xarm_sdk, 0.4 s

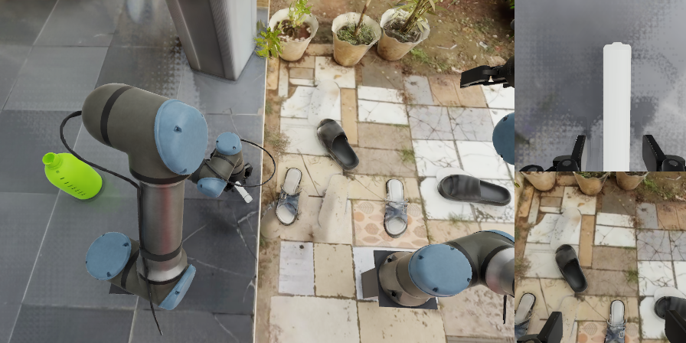R 375 -462 712, 48 -1 -88, 2 -100 2, 87. L 336 135 164, -1 0 -100, 64 -77 -1, 51. Camera -114 0 1269, 42 5 -91, 5 -100 -3
right.set_servo_cartesian([374.5, -462.1, 712.1, 178.7, -28.9, 1.6])
right.set_gripper_position(845)
left.set_servo_cartesian([335.8, 135.1, 163.6, -179.6, 0.3, 39.6])
left.set_gripper_position(491)

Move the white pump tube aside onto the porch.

left.set_servo_cartesian([336.8, 135.1, 161.4, -179.6, 0.3, 39.0])
left.set_gripper_position(106)
